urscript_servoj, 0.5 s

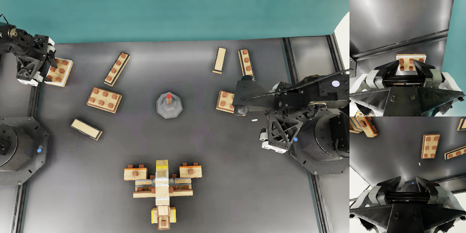R joints -6 -25 41 1 75 13, 20 -254 149, -1 -1 -100, 95 -32 -1, 50. L joints 73 -2 46 0 45 -94, 253 385 28, 0 0 -100, 97 -23 0, 45. Camera -120 -7 704, 29 -2 -96, -3 -100 1
servoj([-0.1057, -0.4386, 0.7190, 0.0145, 1.3008, 0.2218]) # right
rq_move(43) # right
servoj([1.2702, -0.0263, 0.8041, 0.0000, 0.7934, -1.6390]) # left
rq_move(66) # left

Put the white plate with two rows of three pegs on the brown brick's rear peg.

servoj([1.2226, -0.2547, 0.7412, 0.0049, 1.0977, -1.6839]) # left
rq_move(255) # left
